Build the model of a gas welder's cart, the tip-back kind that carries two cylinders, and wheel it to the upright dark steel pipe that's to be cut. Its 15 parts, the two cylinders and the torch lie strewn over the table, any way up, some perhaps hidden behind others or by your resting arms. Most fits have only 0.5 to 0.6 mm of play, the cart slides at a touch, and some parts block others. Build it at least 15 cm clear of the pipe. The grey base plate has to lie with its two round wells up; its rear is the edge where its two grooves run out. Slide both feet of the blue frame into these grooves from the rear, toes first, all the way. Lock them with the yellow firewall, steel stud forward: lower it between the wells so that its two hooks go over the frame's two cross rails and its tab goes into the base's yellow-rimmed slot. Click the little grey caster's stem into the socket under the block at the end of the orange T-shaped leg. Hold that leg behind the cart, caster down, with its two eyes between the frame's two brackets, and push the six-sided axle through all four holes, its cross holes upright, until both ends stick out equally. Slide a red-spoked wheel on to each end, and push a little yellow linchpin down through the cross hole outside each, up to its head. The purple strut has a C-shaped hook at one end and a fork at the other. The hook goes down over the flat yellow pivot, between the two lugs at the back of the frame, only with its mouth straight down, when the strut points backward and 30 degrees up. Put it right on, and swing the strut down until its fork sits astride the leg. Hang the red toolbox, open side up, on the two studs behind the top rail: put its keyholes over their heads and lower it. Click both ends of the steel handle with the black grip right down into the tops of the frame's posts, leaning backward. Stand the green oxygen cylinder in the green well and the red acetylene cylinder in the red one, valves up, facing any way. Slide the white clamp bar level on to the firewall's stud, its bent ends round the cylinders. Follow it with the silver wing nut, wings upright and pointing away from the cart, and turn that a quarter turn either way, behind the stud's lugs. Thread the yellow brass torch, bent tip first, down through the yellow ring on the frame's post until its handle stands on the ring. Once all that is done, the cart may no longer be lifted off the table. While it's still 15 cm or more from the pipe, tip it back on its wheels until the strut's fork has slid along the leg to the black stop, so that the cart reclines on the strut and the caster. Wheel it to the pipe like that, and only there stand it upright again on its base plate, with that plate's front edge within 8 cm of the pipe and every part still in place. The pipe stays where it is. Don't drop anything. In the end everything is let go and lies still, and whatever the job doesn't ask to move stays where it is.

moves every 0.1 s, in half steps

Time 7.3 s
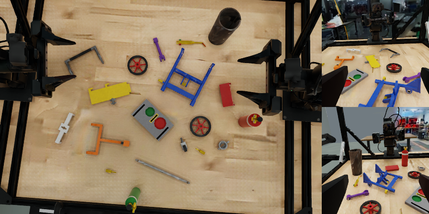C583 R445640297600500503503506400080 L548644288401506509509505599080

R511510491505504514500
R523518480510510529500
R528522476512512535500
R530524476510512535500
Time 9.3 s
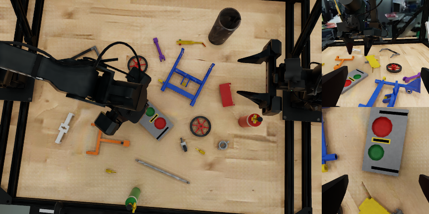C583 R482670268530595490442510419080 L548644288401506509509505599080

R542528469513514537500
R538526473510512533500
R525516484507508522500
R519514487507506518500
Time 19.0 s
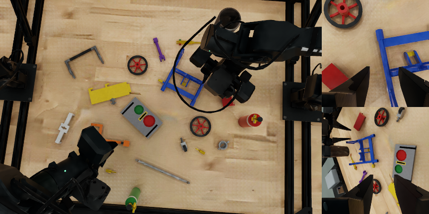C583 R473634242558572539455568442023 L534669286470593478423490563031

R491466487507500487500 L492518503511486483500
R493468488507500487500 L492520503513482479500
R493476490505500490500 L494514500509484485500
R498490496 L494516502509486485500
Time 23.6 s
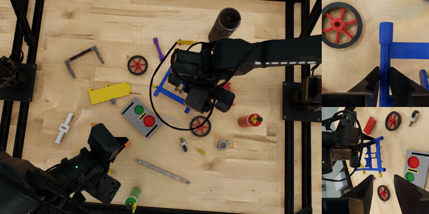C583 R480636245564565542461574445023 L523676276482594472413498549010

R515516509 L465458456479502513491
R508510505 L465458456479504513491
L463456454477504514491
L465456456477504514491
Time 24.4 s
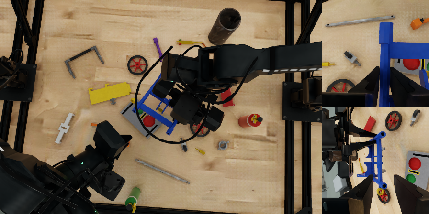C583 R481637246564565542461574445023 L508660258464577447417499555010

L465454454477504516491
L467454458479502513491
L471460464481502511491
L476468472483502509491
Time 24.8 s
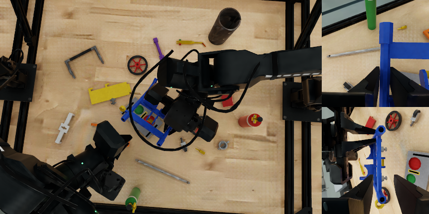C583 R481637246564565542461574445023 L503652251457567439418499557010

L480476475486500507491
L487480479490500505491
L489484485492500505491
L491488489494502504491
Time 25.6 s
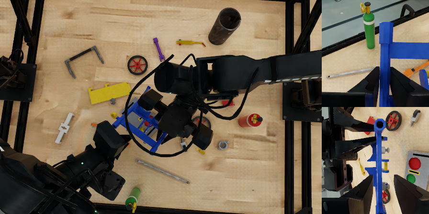C583 R481637246564565542461574445023 L498646245452557433419500558010

L494494494
L496494494496500502491
L498496494
hold
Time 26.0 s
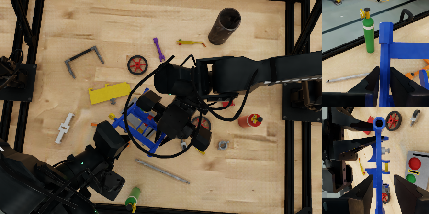C583 R481637246564565542461574445023 L497645244451555432419500558010

hold
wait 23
R508508505
R517512509
R519512511
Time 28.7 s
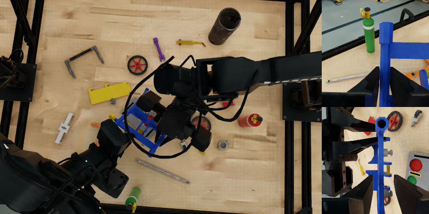C583 R483638247564565542461574445023 L497645244452555432419501558010

R515510509500500498500
R508508505
R506506504
R506502504
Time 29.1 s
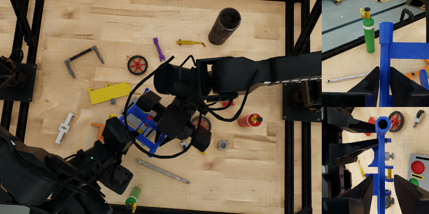C583 R485640248564564542462574445023 L497645244452555432419501558010

R506504504
R506504506
R506506506
R506506504
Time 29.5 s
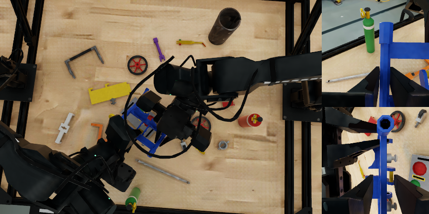C583 R486641249564564542462574445023 L497645244452555432419501558010

R504502502500498500478
R502502500500498500478
R500500498500500500490
R500500500502500500495
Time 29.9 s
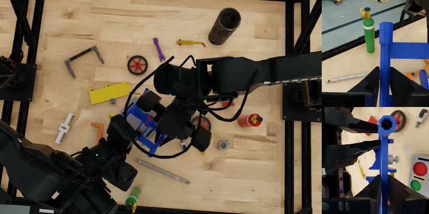C583 R487641250564564542462574445006 L497645244452555432419501558010

R500502502502500500495
R500500500500500500495
hold
hold
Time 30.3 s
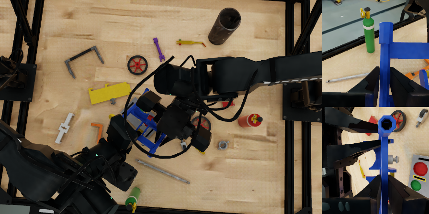C583 R487641250564564543462574445006 L497645244452555432419501558010

hold
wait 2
L498500500500500500514
L500500502500500500513
L500498500500500500511
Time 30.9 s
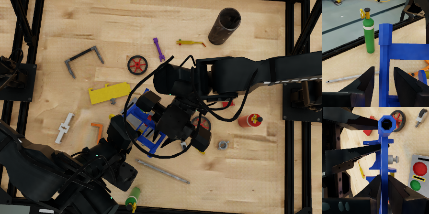C583 R487642250564564543462574445006 L497645244452555432419501558021

hold
hold
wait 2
L509490515
L520482529
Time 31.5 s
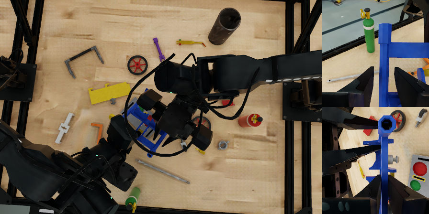C583 R487642250564564542462574445006 L498644246452555432419501559022

L527462536500504502478
L527448536498506506478
L520452527498504506489
L526468534496508504500
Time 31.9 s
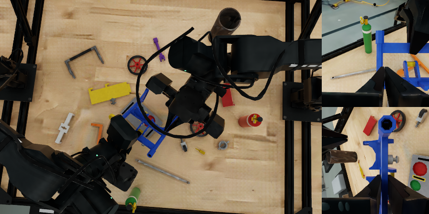C583 R487642250564564542462574445006 L502635252448553433421499561000

L537474546494512504500
L544474555490516505500
L526484532494510502500
R495488484496504496495 L530496530494508502500
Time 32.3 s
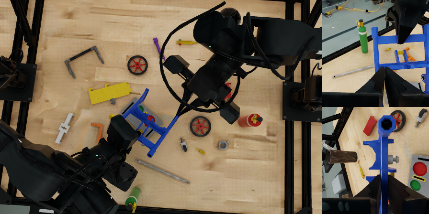C583 R487642249564564542462574445006 L509630261440548436427500568000

R488476469492508495495 L545502539492510503500
R485468461490510495495 L556502552492514503500
R490478475494506496495 L534502530496508500500
R486474471492508497495 L536508526494508502500
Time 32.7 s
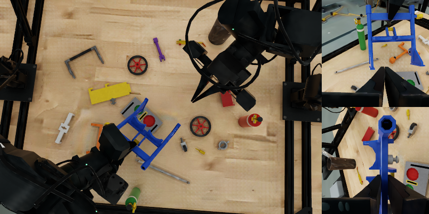C583 R484637243568564535461572443006 L518630269435544438432502573000

R479464457488512495495 L548518533492512501500
R472452444483516493495 L557522540490516501500
R481466463488510495495 L538512526494510500500
R480468465488512497495 L538520522494510500500
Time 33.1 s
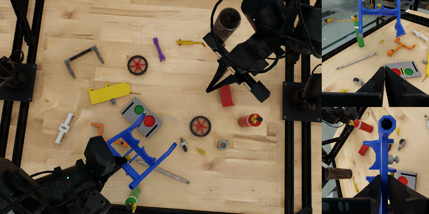C583 R480630234573565524458569440006 L527633275429540442438505578000

R471462458484514497495 L548530523492512503500
R462454448480518497495 L558542528490514501500
R476470466486512497495 L537526518494508500500
R480486477488508503495 L531532514496510498500
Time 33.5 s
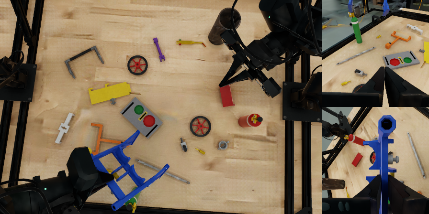C583 R474623226575565510453563437006 L536640280425537446445509583000

R479492479485510509495 L533546514494512498500
R472490474481512511495 L541562519492516497500
R481494483486508507495 L527538512496510498500
R494518502493502515495 L499542508499506492500
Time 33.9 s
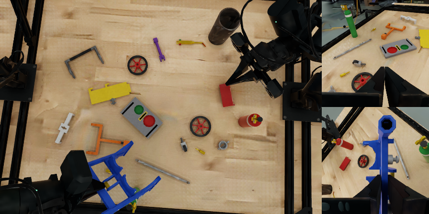C583 R470622223571571499446553435006 L541649282421537451452513587000

R503542520494498522495 L476556508503502488500
R506550524492498525495 L472566508505502484500
R506552526494498524495 L458552499507498485500
R506552530496496524495 L443540492511494487500
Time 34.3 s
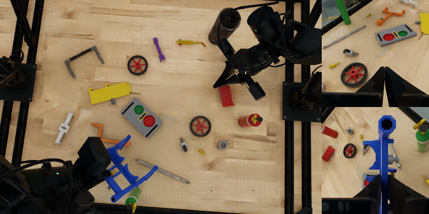C583 R471632228558582497440540431006 L534660283426546452453514587000

R508556534496496526495 L433534490511494489500
R505536522497496516495 L458522495507496491500
R499532518493500515495 L459520487508496493500
R495536520491502519495 L448526479508494493500
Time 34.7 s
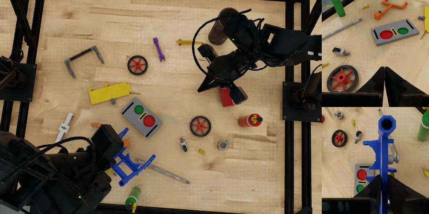C583 R472639233549587496438532429006 L526664281430553452450512586000

R496548528490502525495 L436530472512492495500
R497530516493502517495 L459518485508496497500
R493530517491504515495 L463518480508496497500
R491534521489506517495 L454526471508496495500
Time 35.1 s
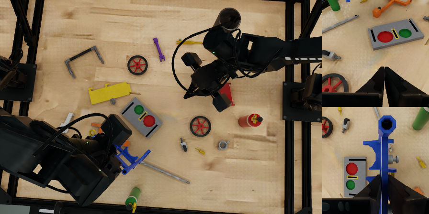C583 R471646237536593490433519428006 L516669277433558453447508584000

R488544527488506523495 L441530462510494497500
R491528517493504515495 L462520476506496498500
R495526520495500510495 L466518472506496500500
R498532528497496512495 L459526463506496500500
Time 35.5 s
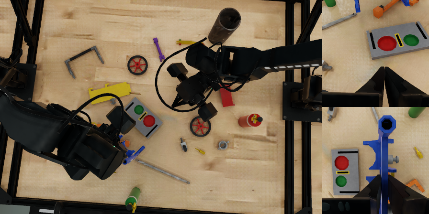C583 R469654243524596483431505428006 L506674270436562454444503583000

R498538532497494514495 L455528457508494499500
R499526520497498510495 L470518474506496500500
R501522510498500504495 L478516477
R504518506 L480518477504498500500
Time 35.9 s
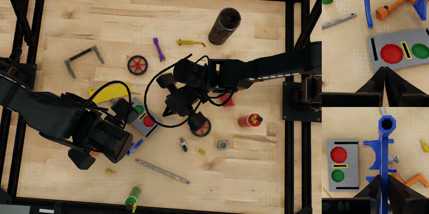C583 R469659247519597482432500427006 L500678264437564455442500581000

R504518506502500498495 L480518477
R504514506 L485514483
R504510504 L491510489
R502504500 L496510494502498500500
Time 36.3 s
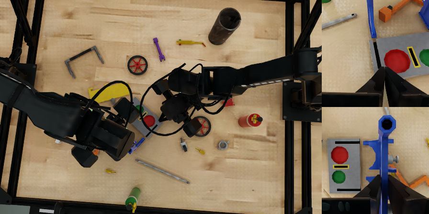C583 R470662248520597483432501427006 L498681261438564455441499581000

L498514498
L500514500
L500512500
L500512500
